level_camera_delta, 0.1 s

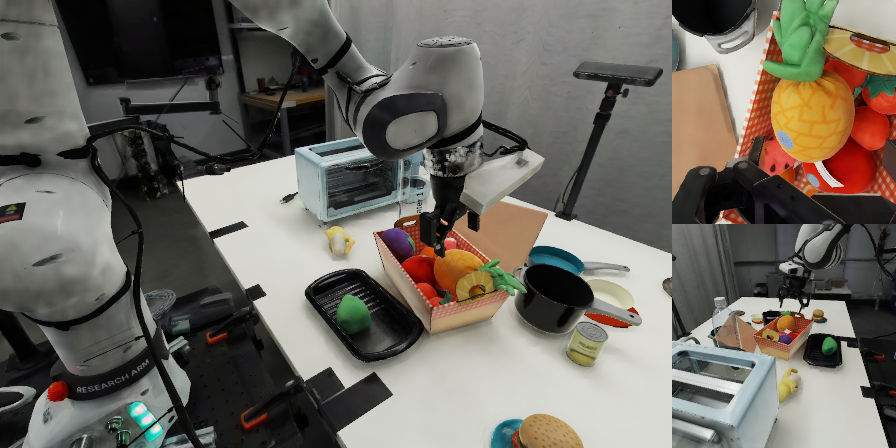R 211 344 525, 21 97 14, -81 25 -53, 88. Camera 503, -2 49 87, 100 4 0

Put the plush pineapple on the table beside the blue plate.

R507529504500501500501
